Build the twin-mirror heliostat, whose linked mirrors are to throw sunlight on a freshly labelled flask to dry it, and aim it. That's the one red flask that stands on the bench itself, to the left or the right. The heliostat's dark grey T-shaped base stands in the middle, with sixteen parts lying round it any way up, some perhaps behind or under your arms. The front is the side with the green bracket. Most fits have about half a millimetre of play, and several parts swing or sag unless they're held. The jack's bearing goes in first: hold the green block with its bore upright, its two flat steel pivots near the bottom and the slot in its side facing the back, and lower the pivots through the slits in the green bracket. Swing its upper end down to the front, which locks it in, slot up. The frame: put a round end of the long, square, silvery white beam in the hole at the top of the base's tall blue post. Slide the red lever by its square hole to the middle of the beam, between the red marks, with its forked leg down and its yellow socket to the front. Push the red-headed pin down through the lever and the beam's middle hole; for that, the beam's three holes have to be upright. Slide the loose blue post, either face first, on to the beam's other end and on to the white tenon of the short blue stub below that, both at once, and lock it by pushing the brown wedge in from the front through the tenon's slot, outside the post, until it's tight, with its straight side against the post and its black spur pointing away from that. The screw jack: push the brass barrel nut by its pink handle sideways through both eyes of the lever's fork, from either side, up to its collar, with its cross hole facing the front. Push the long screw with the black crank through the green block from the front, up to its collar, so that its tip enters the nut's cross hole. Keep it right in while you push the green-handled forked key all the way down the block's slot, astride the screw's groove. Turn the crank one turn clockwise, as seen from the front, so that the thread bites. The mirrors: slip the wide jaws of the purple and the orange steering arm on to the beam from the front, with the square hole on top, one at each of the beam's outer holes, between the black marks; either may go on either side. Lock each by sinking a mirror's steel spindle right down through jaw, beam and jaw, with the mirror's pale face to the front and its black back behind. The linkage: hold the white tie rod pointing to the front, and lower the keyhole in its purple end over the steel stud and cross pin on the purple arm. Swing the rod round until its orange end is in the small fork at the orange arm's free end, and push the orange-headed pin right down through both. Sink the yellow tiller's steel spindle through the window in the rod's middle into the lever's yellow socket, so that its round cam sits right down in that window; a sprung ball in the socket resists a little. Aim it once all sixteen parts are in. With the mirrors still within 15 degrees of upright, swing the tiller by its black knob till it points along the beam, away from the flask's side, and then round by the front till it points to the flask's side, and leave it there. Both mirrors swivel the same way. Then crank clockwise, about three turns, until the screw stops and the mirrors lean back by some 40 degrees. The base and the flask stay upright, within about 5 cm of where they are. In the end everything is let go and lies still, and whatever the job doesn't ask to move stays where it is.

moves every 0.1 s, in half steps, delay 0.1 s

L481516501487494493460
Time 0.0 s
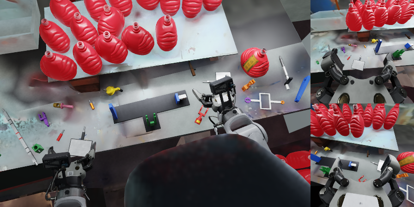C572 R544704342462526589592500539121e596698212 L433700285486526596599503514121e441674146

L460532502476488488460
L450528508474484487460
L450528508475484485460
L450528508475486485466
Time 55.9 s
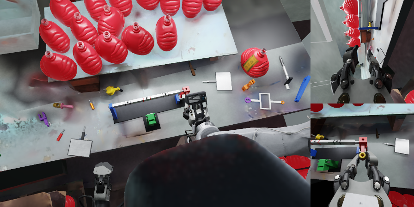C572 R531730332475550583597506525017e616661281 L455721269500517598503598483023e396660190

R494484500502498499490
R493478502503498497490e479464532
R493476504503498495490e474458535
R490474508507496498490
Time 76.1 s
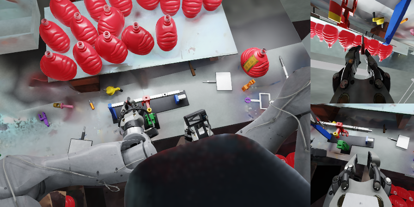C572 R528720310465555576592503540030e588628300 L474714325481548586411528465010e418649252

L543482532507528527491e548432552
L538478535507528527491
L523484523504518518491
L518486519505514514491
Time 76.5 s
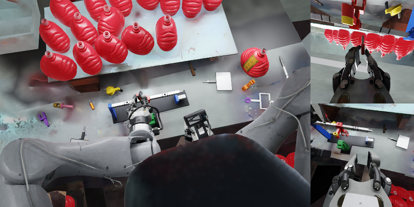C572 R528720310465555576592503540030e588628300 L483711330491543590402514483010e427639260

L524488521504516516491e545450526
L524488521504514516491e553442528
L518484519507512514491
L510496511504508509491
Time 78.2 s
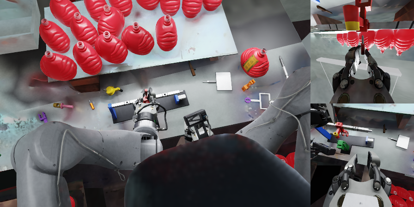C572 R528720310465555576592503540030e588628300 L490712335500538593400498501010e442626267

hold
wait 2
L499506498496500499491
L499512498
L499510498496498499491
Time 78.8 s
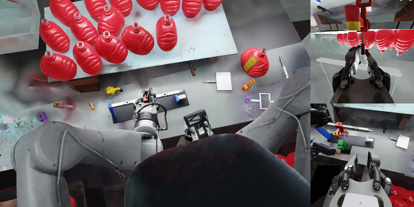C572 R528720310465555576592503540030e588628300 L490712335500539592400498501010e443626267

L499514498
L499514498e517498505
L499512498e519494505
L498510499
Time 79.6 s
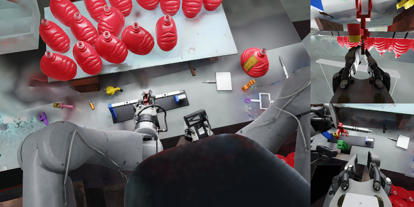C572 R528720310465555576592503540030e588628300 L490717334499540592400499500010e446627268

L501514498
L499514496e510500503
L500516494498502499491e510500503
L500514494
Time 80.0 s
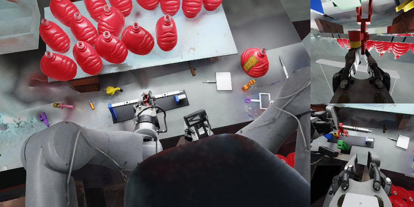C572 R528720310465555576592503540030e588628300 L489719334499539592400499500010e447628268

L501510498
L500508500498500499491
L500500500
L500500500
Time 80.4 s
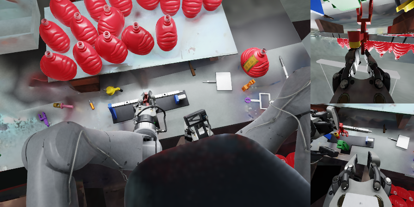C572 R528720310465555576592503540030e588628300 L489719334500540592400499500010e447628268

hold
hold
hold
L500500500502500501491
L500496500
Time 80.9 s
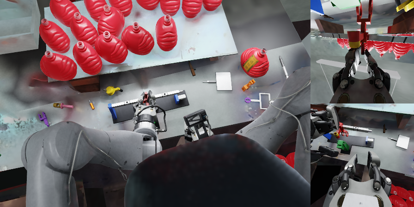C572 R528720310465555576592503540030e588628300 L489719334500540592400499500010e447628268

hold
hold
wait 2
L498504499
L499508498498500501491
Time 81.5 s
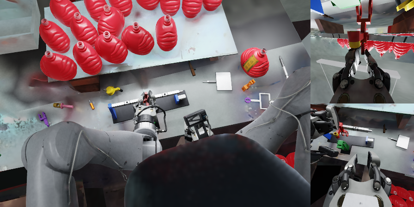C572 R528720310465555576592503540030e588628300 L489718334500539592400499500010e447628268

L499512496
L498516493
L498510499
L497504503502500501491
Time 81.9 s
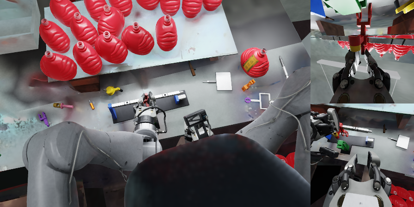C572 R528720310465555576592503540030e588628300 L490720333500540592400498500010e447629268

L497502503
hold
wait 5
L498502499500498500514
L500502500500498500514
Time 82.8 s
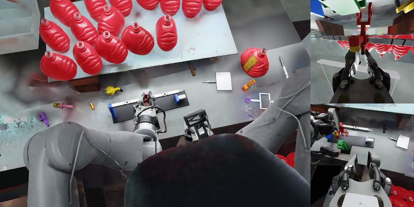C572 R528720310465555576592503540030e588628300 L489720334500539592400498500010e448629268

L501502498500500500511
hold
hold
hold
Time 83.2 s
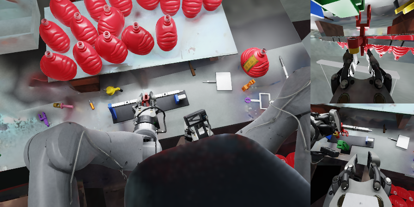C572 R528720310465555576592503540030e588628300 L489720334499539592400498500022e447630268

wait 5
R529508508498506499500 L500492484
R559514513498512499500 L501484465
R553512512498512499500 L499488471
R553512512498512499500e555512486 L498482477
R562512516498514499500e570514479 L496470476
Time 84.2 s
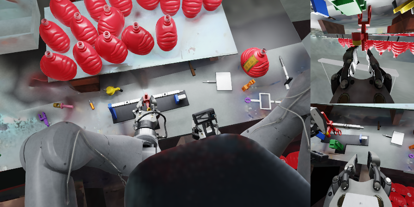C572 R537722312470555578594503534030e593628299 L490718329500539592400498500022e446628268

R580520517497518497500 L498466475
R555514512499512498500 L500478485
R550512513500512500500 L499492496e510484501
R562514516500514500500e559508472 Le514488502
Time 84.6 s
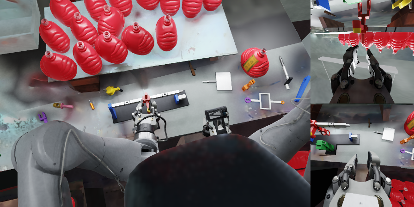C572 R548725314477557579597503526030e604629295 L490713325500539592400499500022e444625267

R576518518499516498500e569508465
R555512510498512499500
R553512510498512499500
R562512516500514500500
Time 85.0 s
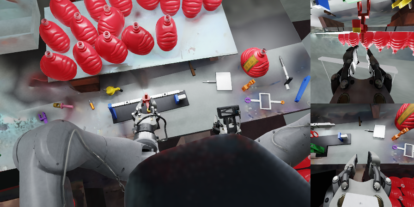C572 R560728317484558580598503517030e613630290 L490712325500539592400499500022e445623268

R575516520498516499500e553502462
R550510513498512499500e546504467 Le512492501
R557510513501514498500 Le512490501
R562514514500514500500
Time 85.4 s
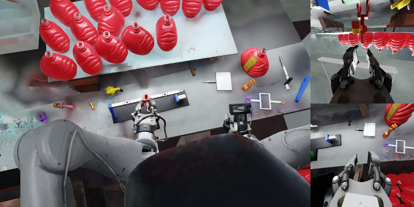C572 R571731319491559580600503509030e621630285 L489713325499539592400498500022e446623268

R576518518498516499500
R550508513501510498500e527498474
R550508513501510498500e528502472
R562514514498514499500
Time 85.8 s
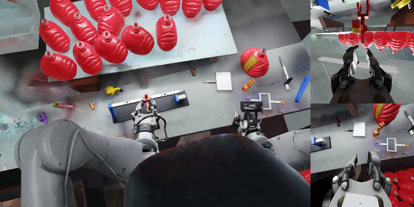C572 R582734322498560580600503500030e626630281 L489713325499539592400498500022e447622268

R575514520498518499500
R550508515500512500500
R550508513500510500500
R563514512498514499500
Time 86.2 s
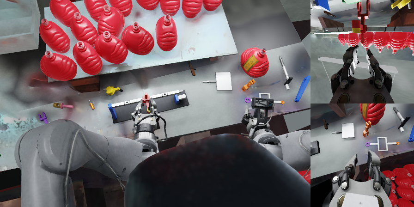C572 R594736324505561579600503491030e630629277 L489713325499539592400498500022e447622268

R576514518501516498500e525504469
R548508513501510498500e519506476
R551510511500512500500
R560512516500514500500
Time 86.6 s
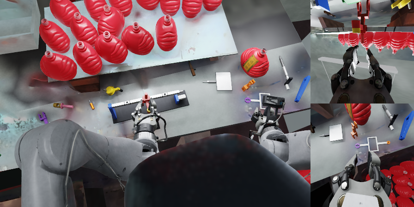C572 R605739327512561578599502483030e633630272 L489713325499539592400498500022e447622268

R576514518499516498500
R551510511498510499500
R550508513500512500500
R562512514500514500500 Le508494500
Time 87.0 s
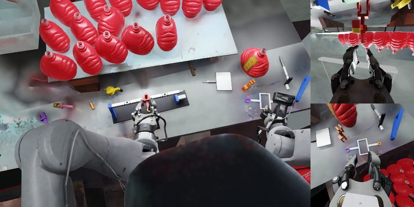C572 R617742329519562576597501474030e635630270 L489713325499539592400498500022e447622268

R574516517499516498500e514512479 Le508494500
R549512509499510498500e511510482
R551510509500512500500
R561514512498514499500
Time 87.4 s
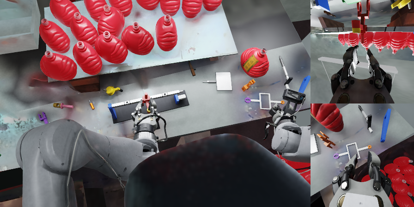C572 R628744332526563573594501466030e636632268 L489713325499539592400498500022e448622268

R570514516499514498500
R547510510500510500500
R539508510500508500500
R535510509498508499500
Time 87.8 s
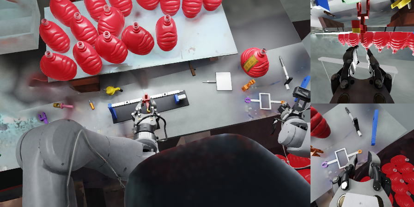C572 R639747334532564570591500458030e637633267 L489713325499539592400498500022e448622268

R535508509499506498500
R527506507500504500500e503508495
R523506506500504500500e504508493
R520504503
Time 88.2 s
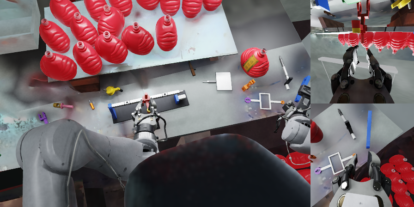C572 R645748336535564568589500454030e636634268 L489713325499539592400498500022e448622268

R516504502500504500500
R516504502
R515504504500504500500
R514504504
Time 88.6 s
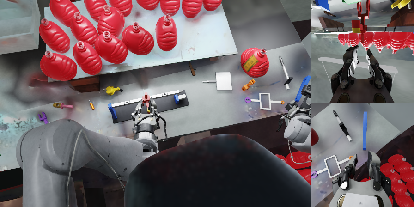C572 R649749336537564567588500452030e636634267 L489713325499539592400498500022e448622268

R507502504
hold
hold
hold
